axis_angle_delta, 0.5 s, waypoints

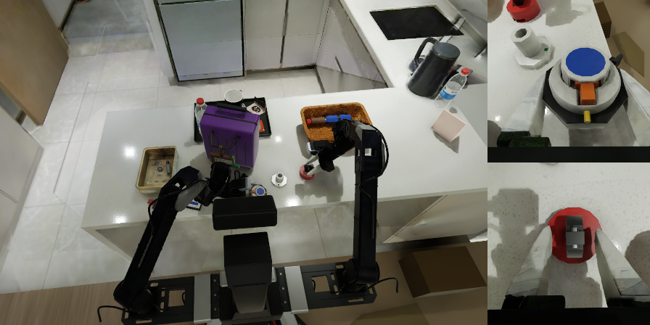R 433 -293 46, 3 59 -81, 100 -4 0, 41. L 337 -67 48, -2 -92 -39, -99 8 -14, 68. Camera -155 9 1018, 55 -3 -83, -9 -100 -2

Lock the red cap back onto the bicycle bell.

right position: 0.0 0.1 0.0; rotation: 0.91 0.42 0.04 0.4; gripper: 0.0
left position: 0.0 0.0 0.0; gripper: 2.7
